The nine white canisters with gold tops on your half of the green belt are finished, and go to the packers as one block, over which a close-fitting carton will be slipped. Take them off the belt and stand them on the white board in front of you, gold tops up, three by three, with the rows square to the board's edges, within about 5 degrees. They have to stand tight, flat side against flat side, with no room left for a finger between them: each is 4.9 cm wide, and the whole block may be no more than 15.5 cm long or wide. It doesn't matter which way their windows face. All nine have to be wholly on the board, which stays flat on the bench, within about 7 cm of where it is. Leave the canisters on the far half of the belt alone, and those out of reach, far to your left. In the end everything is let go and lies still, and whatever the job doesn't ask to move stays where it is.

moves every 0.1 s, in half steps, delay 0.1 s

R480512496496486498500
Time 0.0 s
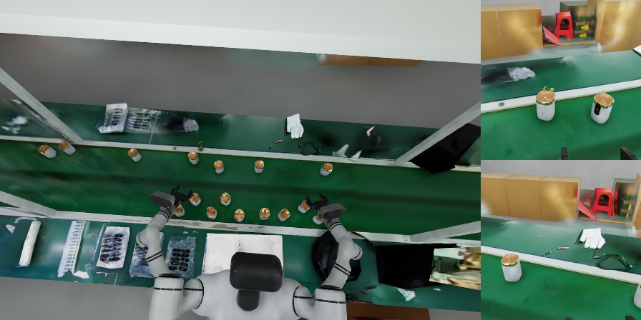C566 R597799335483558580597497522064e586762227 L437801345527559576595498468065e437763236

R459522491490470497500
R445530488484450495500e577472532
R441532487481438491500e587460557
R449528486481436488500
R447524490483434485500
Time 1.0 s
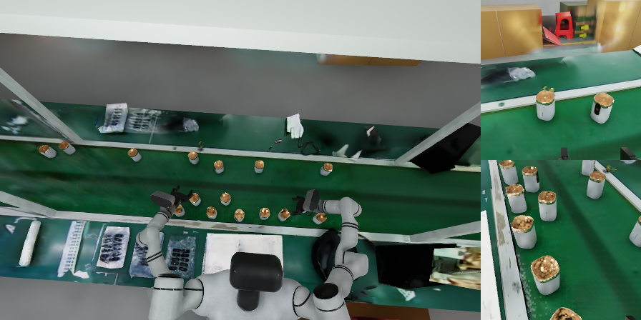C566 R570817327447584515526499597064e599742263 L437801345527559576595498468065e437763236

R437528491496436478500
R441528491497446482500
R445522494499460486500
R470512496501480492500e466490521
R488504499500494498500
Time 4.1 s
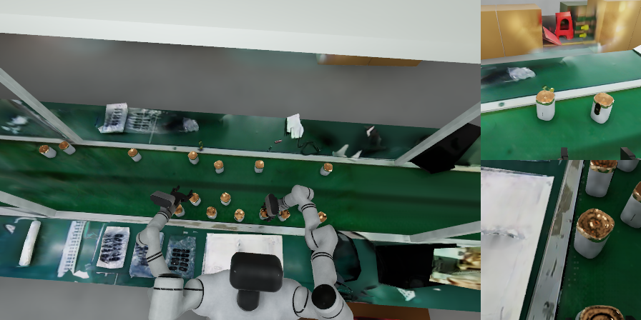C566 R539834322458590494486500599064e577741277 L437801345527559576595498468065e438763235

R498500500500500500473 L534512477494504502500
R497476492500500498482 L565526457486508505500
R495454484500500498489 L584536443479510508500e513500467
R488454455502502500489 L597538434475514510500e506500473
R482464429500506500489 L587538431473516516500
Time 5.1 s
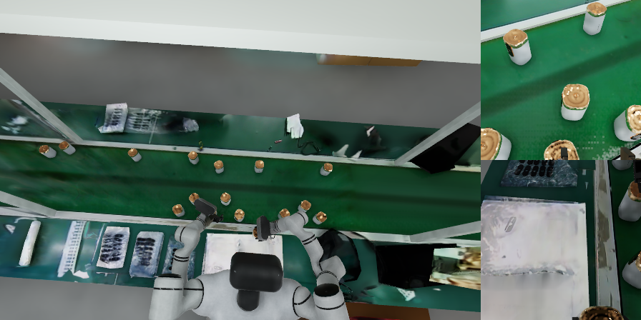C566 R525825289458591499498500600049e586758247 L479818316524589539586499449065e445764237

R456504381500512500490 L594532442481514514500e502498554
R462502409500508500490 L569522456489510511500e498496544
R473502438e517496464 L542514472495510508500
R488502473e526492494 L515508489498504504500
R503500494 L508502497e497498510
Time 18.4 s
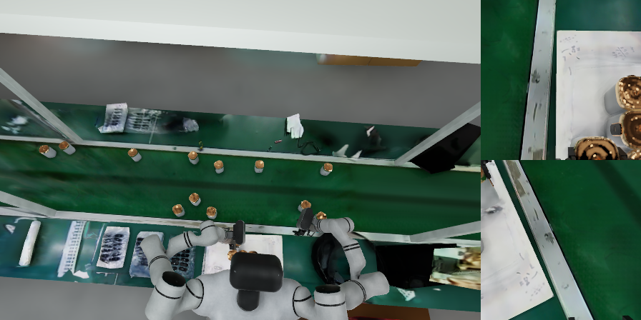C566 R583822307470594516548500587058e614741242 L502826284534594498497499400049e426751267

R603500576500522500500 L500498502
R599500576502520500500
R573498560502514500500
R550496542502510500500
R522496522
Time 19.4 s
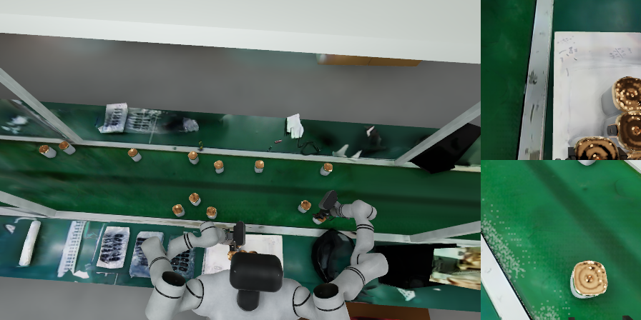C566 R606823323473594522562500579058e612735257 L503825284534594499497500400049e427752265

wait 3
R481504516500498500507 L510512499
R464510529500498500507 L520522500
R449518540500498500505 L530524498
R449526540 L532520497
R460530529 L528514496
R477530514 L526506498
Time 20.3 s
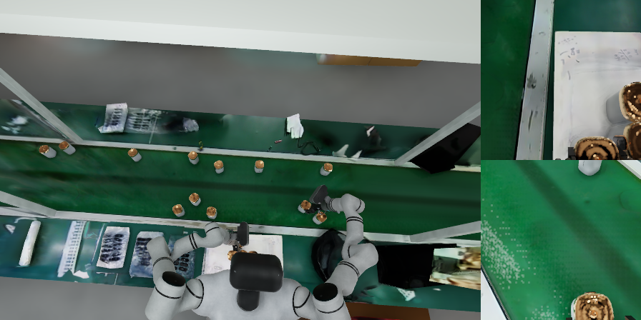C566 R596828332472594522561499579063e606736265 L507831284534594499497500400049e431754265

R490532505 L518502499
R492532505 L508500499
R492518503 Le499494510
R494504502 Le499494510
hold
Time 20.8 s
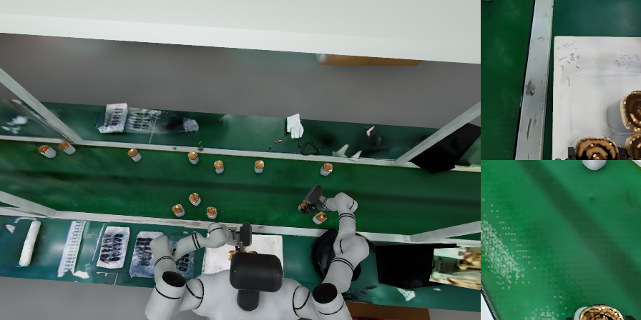C566 R594834333473594521561500579063e601736269 L510831284534594499497500400049e432754266

hold
hold
hold
hold
R500500500500500500474 L502500498500500500514
R500500500500500500474 L502500498500500500509
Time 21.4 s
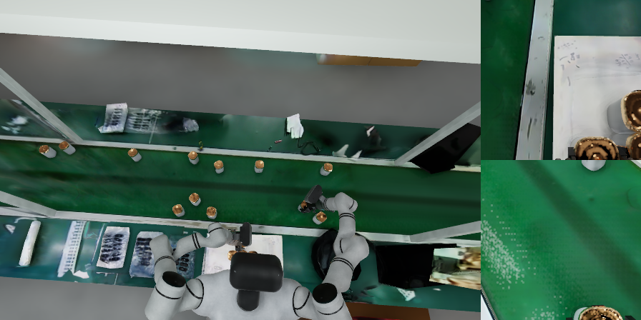C566 R594833333473594521561500579055e601736269 L509831284534594499497500400051e432754267

R500500500500500500482 L502500500500500500506
R500500500500500500489
R500500500500500500489
R500500500500500500489
R494478495 L494488498
R487458491 L488476499
R472454472500492498490 L472458506
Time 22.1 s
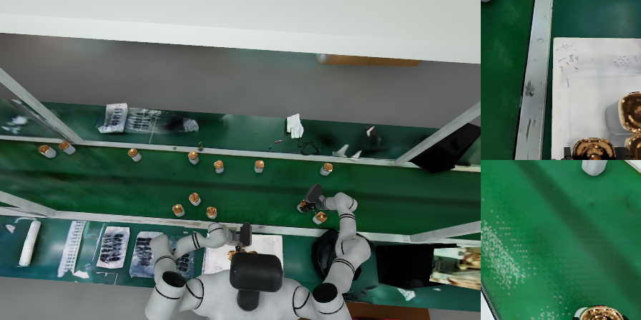C566 R592829333472593522561500579049e604738265 L509828284534594499497500400058e431752267

R456458453498486498490 L463446509
R426480434498478498490 L446462528500502502500
R413500423500472498490 L431480544500504502500
R399508416498468500490 L411496567502504502500
R399506418498468500490 L402506578500504500500
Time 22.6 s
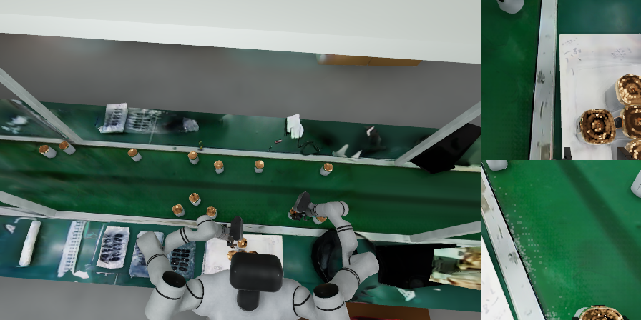C566 R572824317469594515544500590049e608742254 L496820292535594497492500400058e422746270

R397504420500464500490 L395508585500502502500
R397506418500464500490 L398506583500504502500
R395506420500466500490 L400504582500506502500
R395504420500468500490 L400502582500504500500
R397502424500474500490e457534493 L406502580500504500500
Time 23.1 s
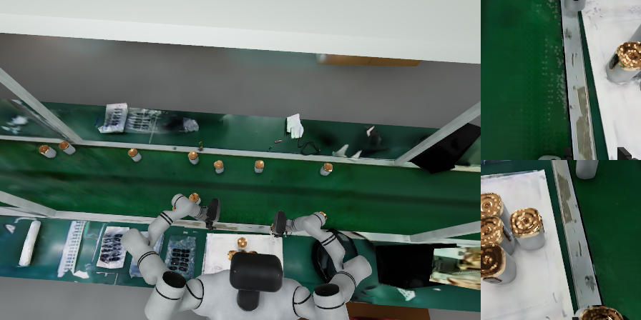C566 R545825296466594505514500599049e603749250 L470822313534594495486500401058e415737274

R400502426500476500490e451536494 L408502578500502500500
R421502442500486502490 L435500560
R443500461 L455498542500500500500
R474500482 L484498519
R489498493 L500496506
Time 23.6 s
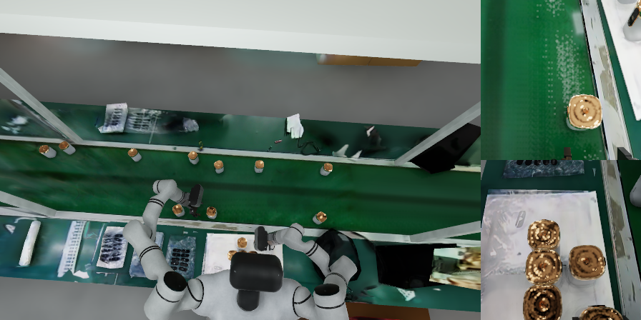C566 R527825283465594501503500600049e595754249 L453823326533594495484500401058e417732280

L504498500
hold
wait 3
R490512499 L524504496500502500507
R480522500 L546510492500504500507
R476524500 L561520489
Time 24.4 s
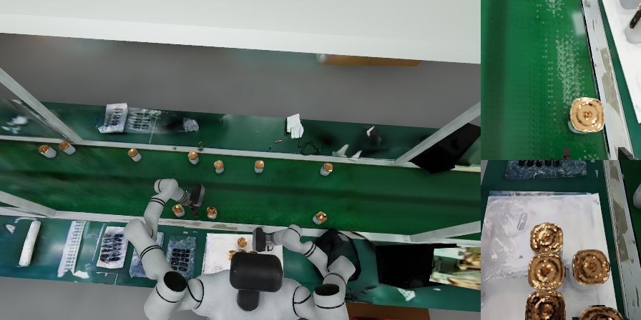C566 R525828283466594501504500600049e594755249 L459824325534594494483500401063e419733281

R476522502 L563526489500504500500
R476514504 L545530490
R478508504 L526530496
R486502501e499492518 L510532497
R496500500e507490517 L510532497
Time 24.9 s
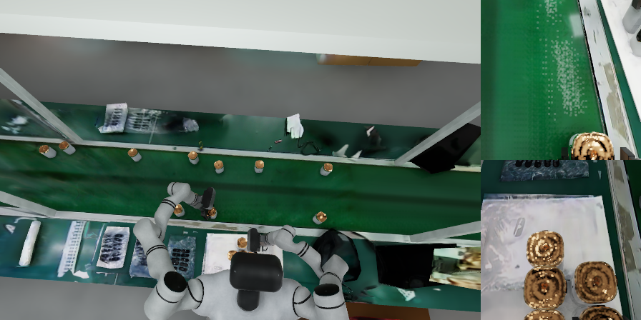C566 R520831283465594501504500600049e590757249 L468831324534594494481500402064e424737282

R502500504 L506520498
L502506500
hold
hold
hold
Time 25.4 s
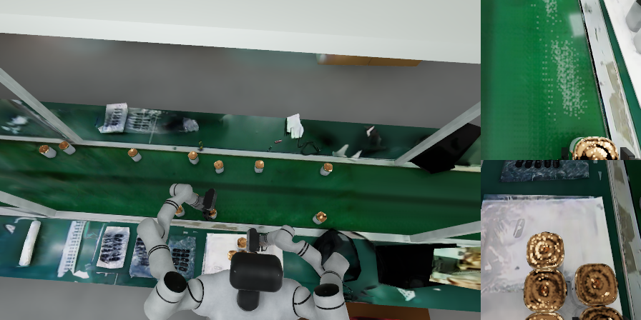C566 R520831284465594501504500600049e591756251 L469833324534594493481500402064e426738282

hold
R502500500500500500514 L500502500500500500473
R500500500500500500509 L500500500500500500473
R500500500500498500506 L500500500500500500483
L500500500500500500489
L500500500500500500489
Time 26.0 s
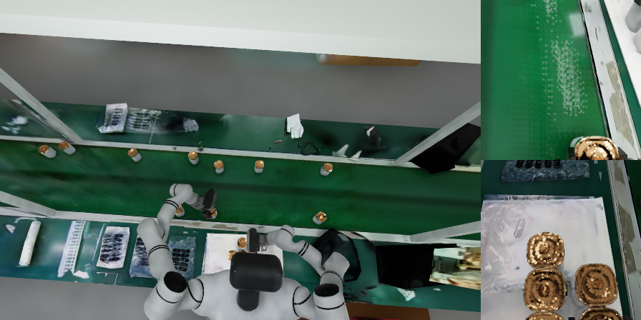C566 R520831284465594501503500600058e591755251 L469833324534594493481500402049e425738281

L500500500500500500489
R508488499 L505478492
R514476501 L509454485
R524456502500504498500 L517452460500496502490
R534442503500508498500 L525462438500492502490
R553456516497530492500 L542484404500490500490
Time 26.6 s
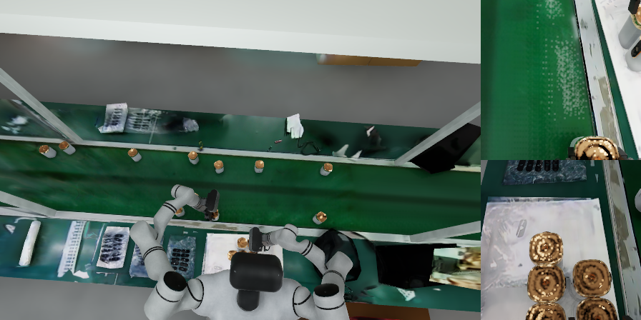C566 R525822284466594502506500600058e593754252 L475824316534594494485500401049e420738276

R569476529493554487500 L549502390500484502490
R569490532491562485500 L555508383500486500490
R563496531491564485500 L559506387502488500490
R556498527489564487500 L547506414500494500490
R552498528487564489500 L537504437e515534463
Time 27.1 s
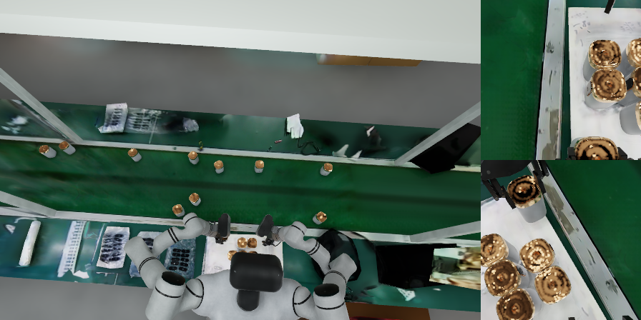C566 R542819291481598508560505580058e594753252 L489825288534594498496499400049e415745264

R552498528485564491500 L516502473e510522475
R552496528483562493500 L509500487
R557496529484562495500
R559496531484564497500
R554498528486550499500
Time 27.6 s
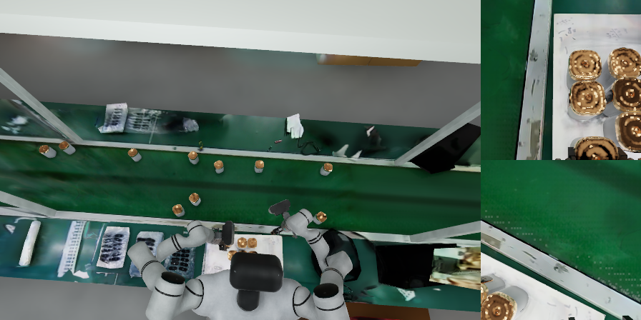C566 R557819299490599501595509530058e592753256 L490825285534594498496499400049e417748261

R548498524490536501500
R525498514494520500500
R508498505
hold
hold
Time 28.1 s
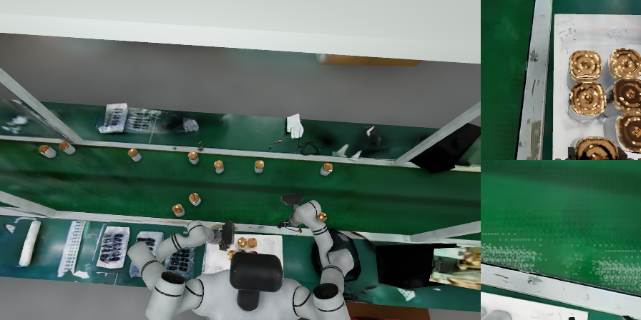C566 R563818302490599498598510514058e592751258 L491825285534594498496499400049e417749261

hold
L508510499
L516518499
L524522498
L526522500
L524514498
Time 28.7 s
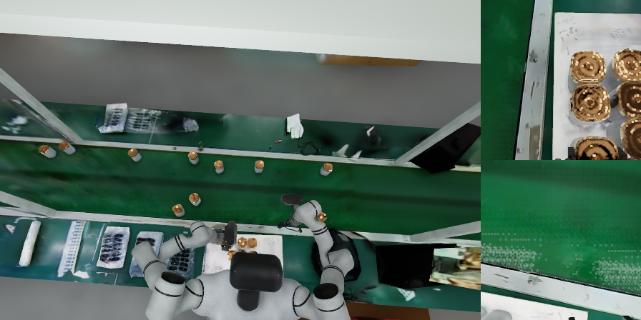C566 R563818302490599498598510514058e592751259 L494830285533594498497499400049e420751261

L522508498
L520504500
L520502498
L514500499
L506500498
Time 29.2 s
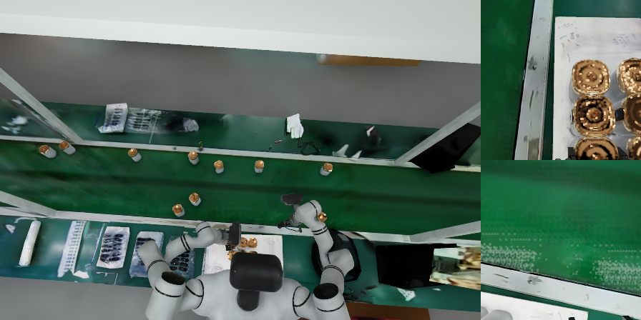C566 R563818302490599498598510514058e592751259 L498831285534594498497499400049e424752262

hold
hold
R476504498498502504495 L502500500500500500514
R452506496497504506495 L502500500500500498509
R407512494493506515500 L494486498500500500506
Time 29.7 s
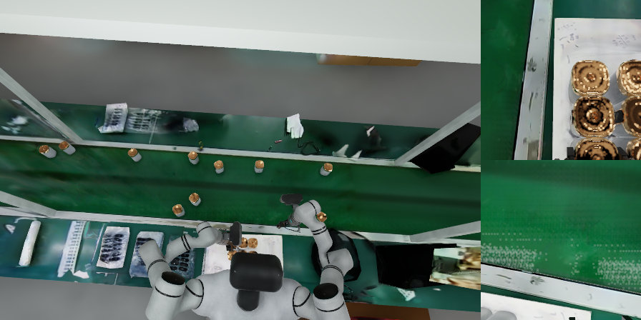C566 R559819302488599497599513512054e589752259 L499831285534594499497500400058e423752262

R379516492490510521500 L484474499
R361518489488512525500 L468454507
R357518488488512527500 L457442510502496500500
R370522487492508525500e464504507 L433464536502484502500
R387528487494506521500e477500508 L414490555500474502500
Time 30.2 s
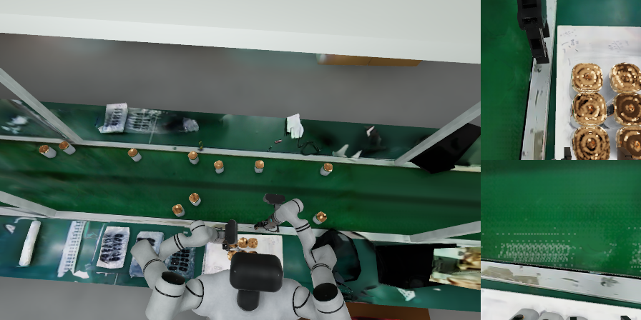C566 R526824299467594490594533499053e577755261 L491820287535594501501500400058e417748261

R433548489497504510500 L398502577500462502500
R465566489 L390506581498454500500
R489564487 L386508584498448502500
R495552486e508498499 L386508584500446502500
R499532482e520498500 L390508583500448500500e490498481
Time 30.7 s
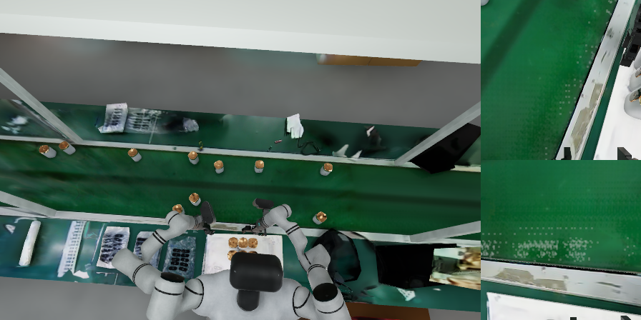C566 R516838296462592489593537497053e574756260 L464821309531594514542500409058e408743256

R503516482 L388508583500448500500e497500492
R500508476 L398508579500452500500
R498504472 L400506580500458500500
R498502470e526498494 L421502565500472500500
R498500470e530494498 L446500547502482500500
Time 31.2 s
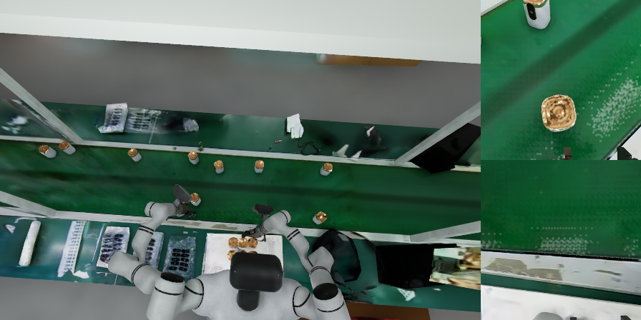C566 R516840290462592489593537496053e577757257 L438823329523594525574500433058e407741256

R504500474 L476498524502492500500
R502500474 L491498509
R500502472
R500502474e520496498
R501502484e517492507
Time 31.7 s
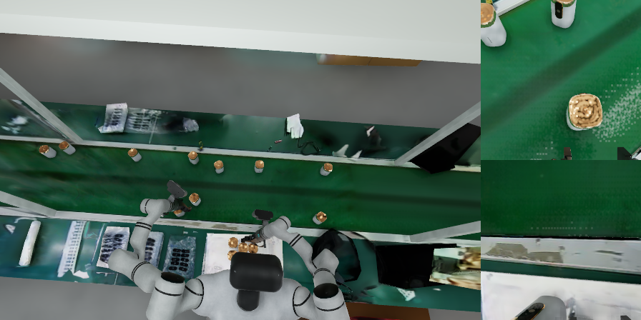C566 R516840284462592490593537496053e582757255 L435823331522594526576500435058e407740258

R504500496
hold
hold
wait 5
R500500520 L516504519500496500507
R499500542 L531510536500494500507
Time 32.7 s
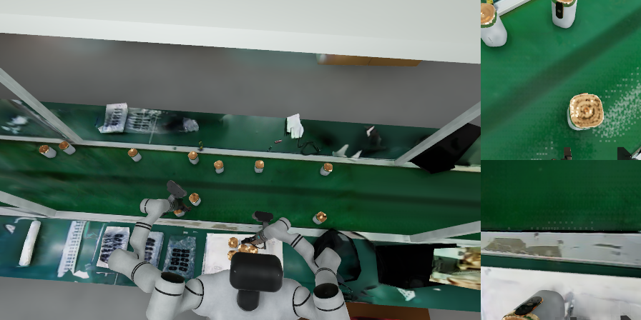C566 R517840285463592489593537497053e583755257 L435823333521594527578500437060e409741260

R495498559 L548520546500494500500
R489498561 L548526548500492500500
R467498539e470476547 L539528533
R447498514e467480537 L526530518
R446498502 L513532507
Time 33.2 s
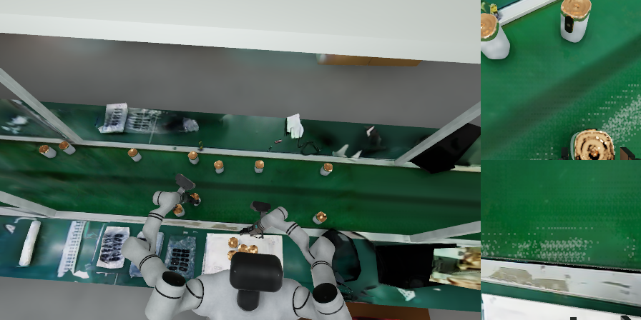C566 R511840296463592489593537496053e577752266 L443830343520594528581501441064e416743268

R452498500 L510532505
R469500488 L508520501
R484500481 L508508497
R496502476e514496503 L506502500
R498502474e518494505 L504502498
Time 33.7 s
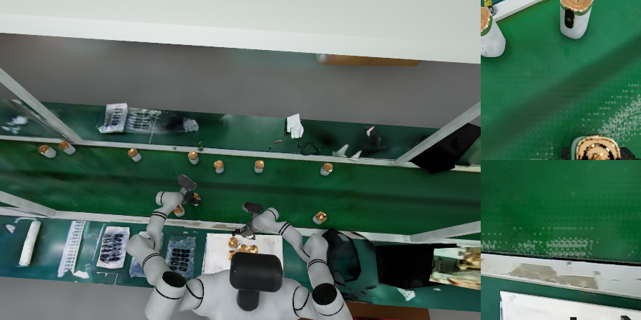C566 R504840292462592489593537497053e573751267 L444833344520594528580501441064e419744270

R502500480 L504502498
R500500478 L504502498
R502502476
R502502474
R504502476e516494503
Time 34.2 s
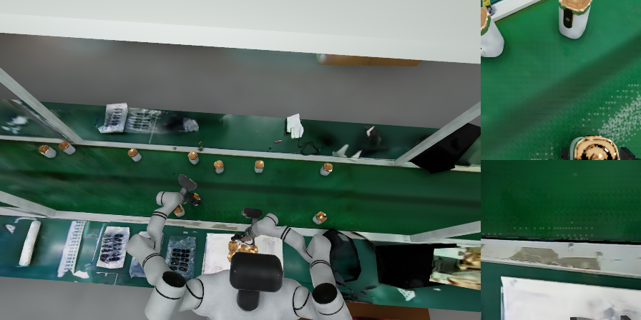C566 R504840287462592490593538497053e577751267 L445833343520594528580500440064e419744270

R504502480e515490509
R503500494
hold
hold
hold
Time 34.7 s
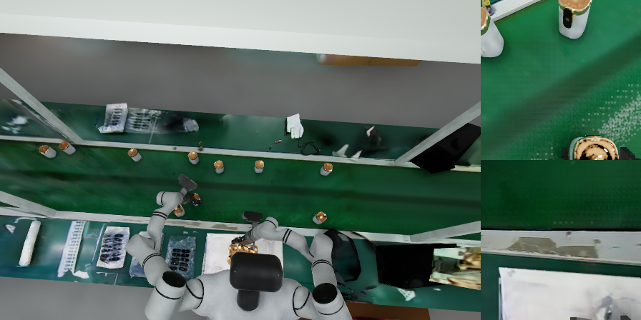C566 R504840284462592489593537497053e579750268 L445834343520594528580500440064e419744270

R501484514500500500511 L500500500500500500473
R500468530500500500511 L500500500500500500473
R501436536500498500508 L506480496500500500483
R503410532 L511460491500500500489
R524428528504496498500 L522452478500510500489
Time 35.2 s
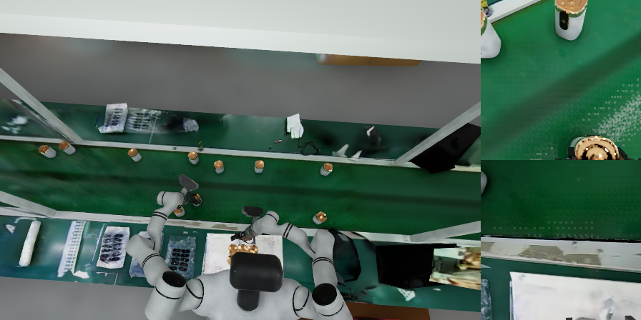C566 R504828289462592488593538497063e581746271 L447829342521594528580500440049e418744269

R548456522506492496500 L535454463500518502489
R590482519507488491500 L561476441500530500490
R616496521509484491500 L576494426500540500490
R638504519509484489500 L585506415498548500490
R640502519511482489500 L592504418500552500490
